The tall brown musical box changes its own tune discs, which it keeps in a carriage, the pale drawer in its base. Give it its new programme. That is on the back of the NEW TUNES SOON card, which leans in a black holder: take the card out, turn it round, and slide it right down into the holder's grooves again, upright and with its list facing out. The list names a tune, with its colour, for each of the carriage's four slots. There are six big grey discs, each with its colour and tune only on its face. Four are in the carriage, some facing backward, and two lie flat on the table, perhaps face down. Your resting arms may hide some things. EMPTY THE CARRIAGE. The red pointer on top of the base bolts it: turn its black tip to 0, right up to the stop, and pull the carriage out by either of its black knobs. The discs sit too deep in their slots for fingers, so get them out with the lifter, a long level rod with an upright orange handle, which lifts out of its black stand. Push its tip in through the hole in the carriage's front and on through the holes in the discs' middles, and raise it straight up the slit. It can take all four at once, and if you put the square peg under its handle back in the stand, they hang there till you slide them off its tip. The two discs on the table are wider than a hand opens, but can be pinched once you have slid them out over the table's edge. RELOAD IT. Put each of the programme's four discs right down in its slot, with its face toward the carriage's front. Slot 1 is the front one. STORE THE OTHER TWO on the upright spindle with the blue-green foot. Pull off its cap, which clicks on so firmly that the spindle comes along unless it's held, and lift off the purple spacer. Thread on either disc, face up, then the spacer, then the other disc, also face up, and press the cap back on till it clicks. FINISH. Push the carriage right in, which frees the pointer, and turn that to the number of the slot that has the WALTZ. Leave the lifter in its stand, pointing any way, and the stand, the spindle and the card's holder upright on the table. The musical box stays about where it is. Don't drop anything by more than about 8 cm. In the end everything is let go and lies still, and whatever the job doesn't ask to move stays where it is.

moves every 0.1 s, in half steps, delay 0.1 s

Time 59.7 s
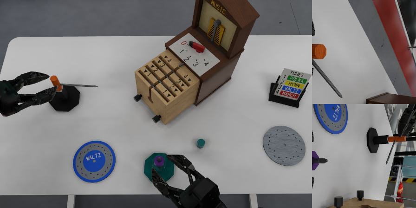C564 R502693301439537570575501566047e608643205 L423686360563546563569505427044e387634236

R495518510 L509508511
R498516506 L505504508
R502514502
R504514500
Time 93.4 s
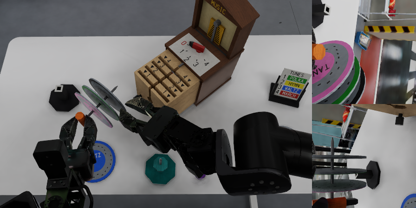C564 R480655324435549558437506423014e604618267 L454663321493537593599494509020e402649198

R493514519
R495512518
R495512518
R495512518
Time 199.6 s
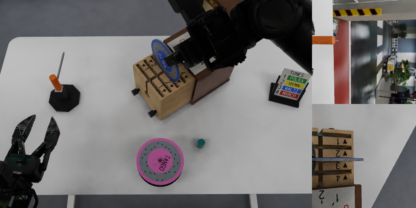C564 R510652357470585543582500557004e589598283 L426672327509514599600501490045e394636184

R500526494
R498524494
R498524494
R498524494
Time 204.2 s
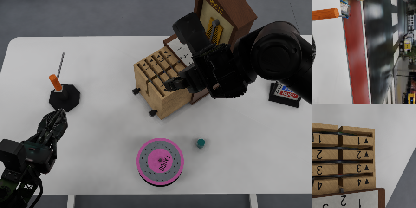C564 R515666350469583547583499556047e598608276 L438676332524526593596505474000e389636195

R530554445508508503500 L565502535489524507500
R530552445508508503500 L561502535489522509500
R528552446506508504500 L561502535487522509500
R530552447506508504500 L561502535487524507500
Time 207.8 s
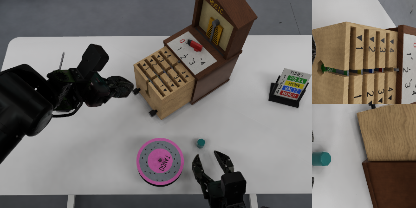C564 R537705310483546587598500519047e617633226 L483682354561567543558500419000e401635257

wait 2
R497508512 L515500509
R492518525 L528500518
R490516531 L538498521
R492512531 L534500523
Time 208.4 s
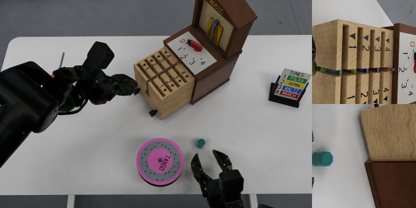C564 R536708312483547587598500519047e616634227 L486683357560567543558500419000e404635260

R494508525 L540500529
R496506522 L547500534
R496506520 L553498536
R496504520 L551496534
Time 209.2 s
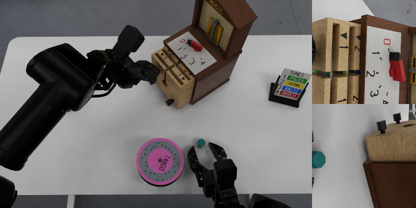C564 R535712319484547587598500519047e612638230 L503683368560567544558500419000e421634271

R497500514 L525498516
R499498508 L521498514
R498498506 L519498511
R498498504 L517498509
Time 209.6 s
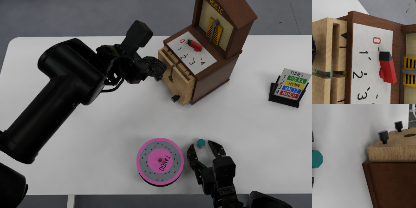C564 R535712321484547587598500519047e611638231 L507683372560567544558500419000e426633274

R500496504 L515496509
R500498504 L515496509
L515498509
L515498509
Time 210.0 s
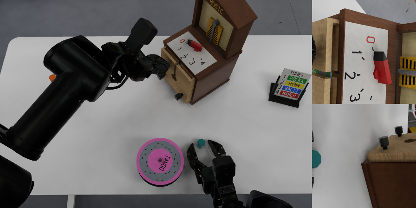C564 R534712321483547587598500519047e611638231 L510683373560567544558500419000e428632276

L515496509
L515496509
L510498505
L504498502
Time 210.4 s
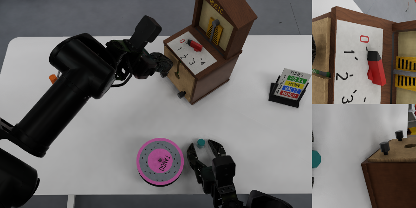C564 R534712321483547587598500519047e611638231 L512683375560567544558500419000e431631277

hold
hold
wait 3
R500500500498500500460
R500500500498500500460
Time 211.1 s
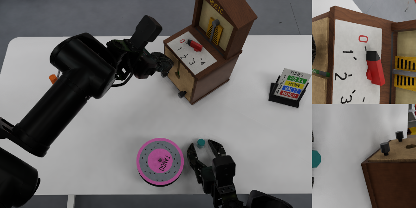C564 R535712321484547587598500519043e611638231 L512683375560567544558500419000e431631277

R498496500500500500461
R498496498500498500478
R498496498500500500478
R496496498500500502478
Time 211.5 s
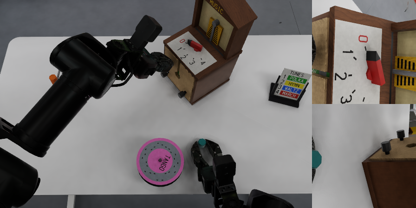C564 R535712321484547587598499519023e612638231 L512683375560567543558500419000e431631277

R496470496 L483482489
R498444496 L466468481
R515430491 L455466492502494500500
R525430482 L460470501502490500500
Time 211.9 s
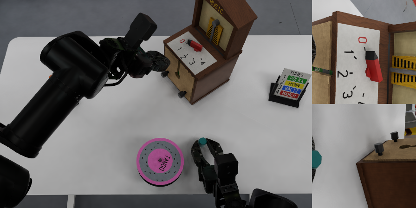C564 R535706320483547586598500519023e615635231 L508678373560566544558501419000e427631276

R530442476 L468474503500492500500
R504440470 L473456516500490500500
R481438463 L478438526500488498500
R457444463 L511432531504488498500
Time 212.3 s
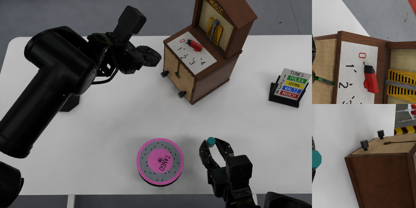C564 R538693315484547587598500518023e620627229 L502671375557566548564501423000e425630276

R451454468 L536448529504488498500
R441462469 L554470518502488498500
R435466471 L547482516500486498500
R434474475e466546501 L545494510500488498500
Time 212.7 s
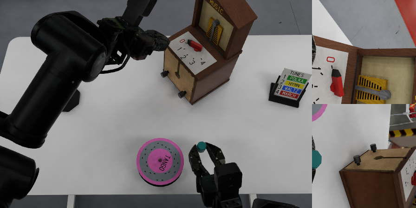C564 R529685309484547587598499518023e618630230 L510661380554564555570502429000e432628279

R434478477e460552499 L539498509500488498500e535496507
R440484483 L531504506500488498500e526498504
R447488486 L525506506500488500500
R455492490 L526504502500488498500
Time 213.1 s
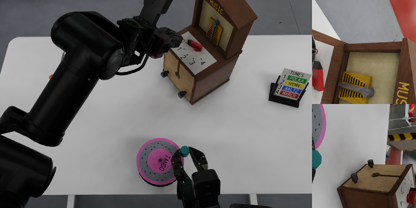C564 R517681306484547587598500518023e611638231 L517660383550562560576501435000e440628280

R461496491 L522508500500488498500
R467500493 L516510501500488500500e514502499
R473504494e473528488 L514510499500488500500e508498501
R482506495e477526484 L510508501498494500500
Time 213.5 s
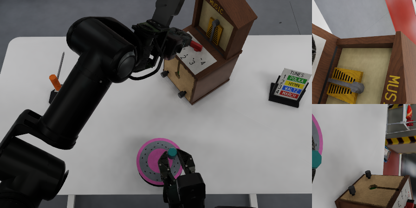C564 R510679304483546587598501519023e606643232 L522660383545561565582501442000e445629279

R486508497 L512506501
R488508499 L512504501
R490508499 L512504501
R490508499 L512504501e493482511
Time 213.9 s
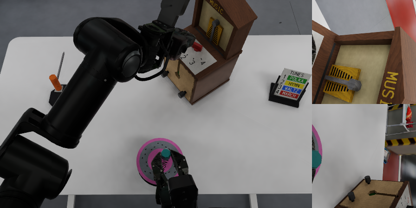C564 R506679303482546587598501519023e602647230 L525660383545561565582500443000e446628280

R490510497e480518481 L512504501e491478513
R494510498e486516477 L498506506
R496510498 L496506502
R492508499 L496506500
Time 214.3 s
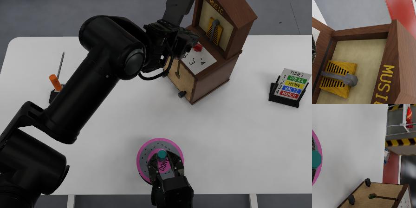C564 R503679302483546587598501519023e599650228 L527660384545561565582500443000e446625282

R496508500 L498504498
R500510500e493508487 L498504498e487488507
R504510500e495506486 L498504498e487488507
R504510500 L490504505
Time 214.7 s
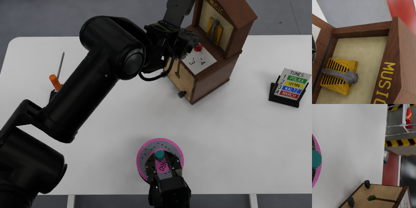C564 R502679302483546587598501519023e597651227 L528660383545561565582499443000e445624282

R502508502
R502506500 L502502498
R502506500 L502502498
R502504500
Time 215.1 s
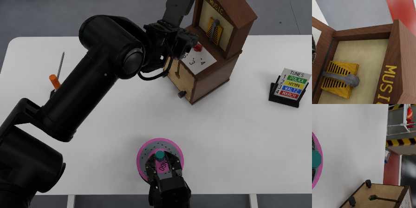C564 R502679302483547587598501519023e597651227 L527660384545561565582500443000e445624282

R502504500
hold
hold
hold
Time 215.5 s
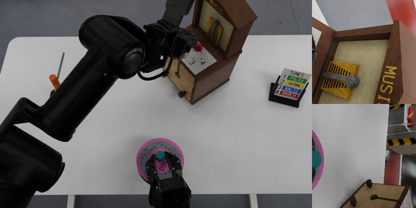C564 R503680302483547587598500519023e597651227 L527660384545561565582500443000e445623283

hold
R500508500498498498490 L509516515
R500516500494496496490 L518532531
R502518502 L522538530
R502514504 L520534528
R502516502e496506480 L501520512
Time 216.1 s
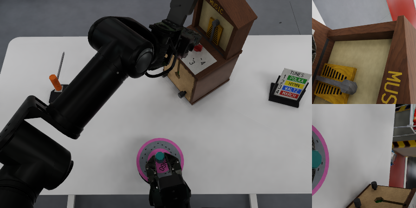C564 R503683302482549585598500520023e597651227 L530666389545561565582500443000e449621283

R500518498e496506476 L481508493
R502518498 L473502488e456502501
R500516498 L475504488e456500501
R500516500 L477502488
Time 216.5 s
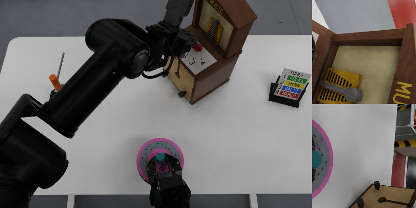C564 R503686302483549585598499521023e597652224 L527667389545561565583499444000e446621284

R500518498 L483504483
R500514496 L492506479
R500508496 L494508480
R500504496e497504488 L498510480
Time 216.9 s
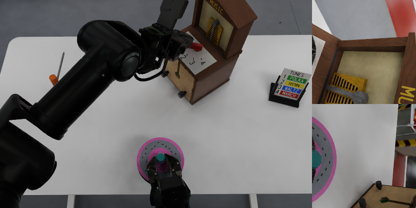C564 R503688303483549585598499520023e596652223 L524666387544561566583501444000e441622283

R500504496e497504486 L500510480e482500499
R500502496 L502510478e482498499
L502510480
L504510480
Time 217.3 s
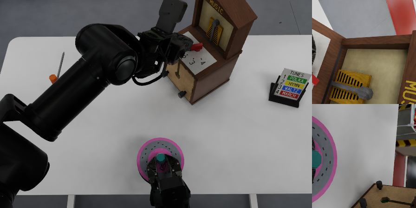C564 R503688303483549585598499520023e596653222 L523666384544561566583500444000e438622283

L506510477
L507510483
L505510490
L503510492
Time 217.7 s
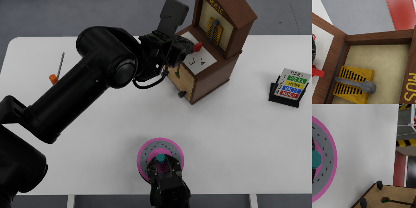C564 R503688302483549585598499520023e596653222 L524666382544561566583501444000e437623282

L503510492
L503510492
L502510494
L502506496
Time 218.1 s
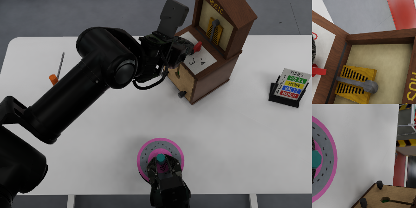C564 R503688302483549585598499520023e596653222 L524667382544561565583500444000e437623282

hold
L502496502
L502496502
L502496502
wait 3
R500496500 L502498498
R500490498 L506498494
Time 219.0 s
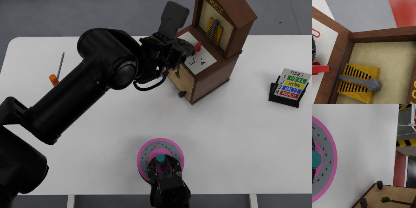C564 R503688302483549585598499520023e596653222 L524668381544562565582500443000e437624282

R500486498 L507498489502500502500
R500480502 L509502487
R500482506 L507504491
R501482510 L502506494
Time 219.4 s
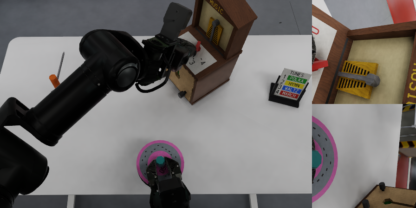C564 R503688300482551584598499521023e596652222 L526667380544561566583502444000e437624282

R503484510 L500506496
R503484512 L500506496
R501482512 L498506498
R501482512 L498506498
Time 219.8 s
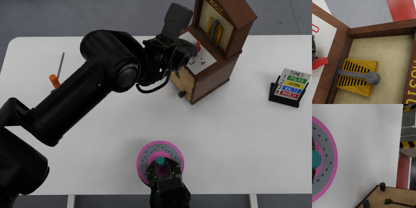C564 R503688300482551584598499521023e596652222 L526667380544561566582501443000e437624282

R501486510 L498504498
R500490506
R498494502
hold
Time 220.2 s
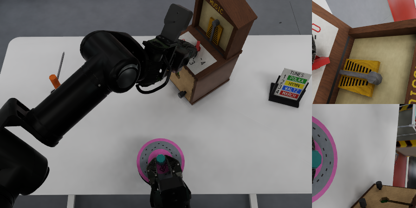C564 R503686301483550585598499521023e596652222 L526667380544561566582501443000e437625282

hold
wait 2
R500506502
R500512502
R500518500
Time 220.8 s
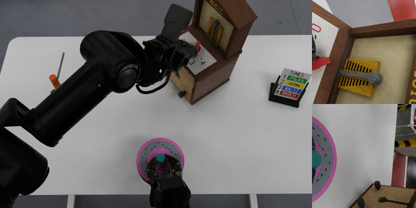C564 R503685302482549585598500520023e596652222 L526667379544561566582501443000e437625282

R504528500
R504524498
R504518496
R504516496
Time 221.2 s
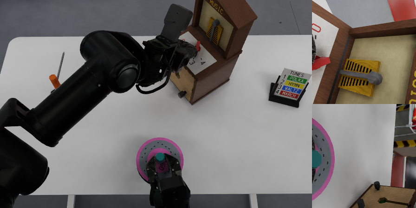C564 R503686303482549586598500520023e596653222 L526667379544561566582501443000e437625282

R504516496
R504516496
R504516496
R502516496
R502512496
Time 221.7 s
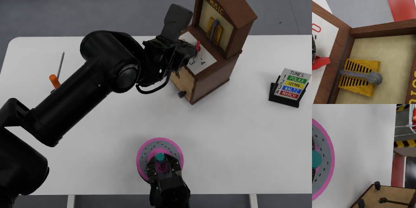C564 R503687303482549586598500520023e596653222 L526667379544561566582501443000e437625282

R502508498
R502504498
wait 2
R500502500500500500519
R500502500500500500519
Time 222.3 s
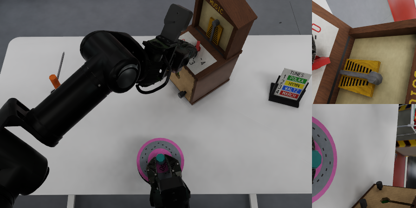C564 R503688302482549585598500520024e596653222 L526667379544561566582501443000e437625282

R500502500500500500517
R500496502502500500508
hold
hold
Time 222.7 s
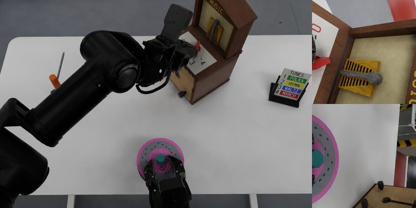C564 R503689302483549585598499520040e596652221 L526667379544561566582501443000e437625281

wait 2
R503480482 L487492493
R507462461 L473484484
R515442459 L464472471
R528436472 L463464461502498498500
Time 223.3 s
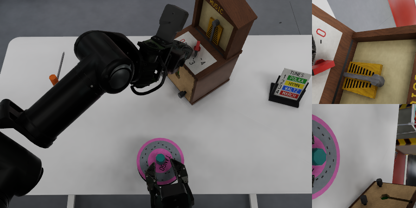C564 R505685298484549585598498520041e598651220 L522666377544562566583502444000e433626280

R540442499e537474485 L457474459506496496500
R544450519e535474489 L447488462508494495500
R542460523 L441504463508492497500
R536462521 L443506464510492495500
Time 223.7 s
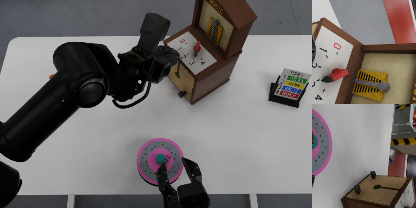C564 R512676298483550585598499520041e605647218 L511662370542558570585502447000e422630274

R528466518 L441508465510492495500
R524466518 L437510465510490497500
R519470515 L439508467510490495500
R517472513 L441510465510490495500
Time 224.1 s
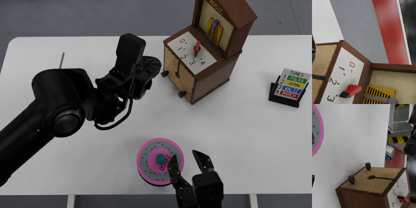C564 R518672301483550585598498520041e610642220 L499663363539552577588503453000e409635263

R513474509 L437510467510490497500
R509476509 L439510465510492495500
R507478507 L437510467510490495500
R507478507 L439512465508490497500
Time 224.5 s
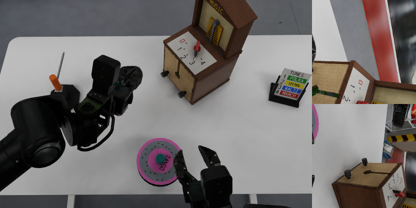C564 R522670303484550585598498520041e613638221 L486664357534544583592504460000e398637251

R506478506 L441510465508490497500
R506478506e508492495 L437510465510490497500
R506480506e508492495 L437512465510492495500e462492429
R508482503 L439514465510492495500e467488432
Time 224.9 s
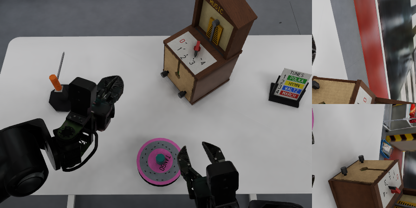C564 R524668305484550585598498520041e615636221 L473665350529537588594504467000e389635238

R502486502 L437512465508490497500
R498488500 L437514465508490497500
R494490496 L437512467510490497500
R496490498 L437516465508490497500
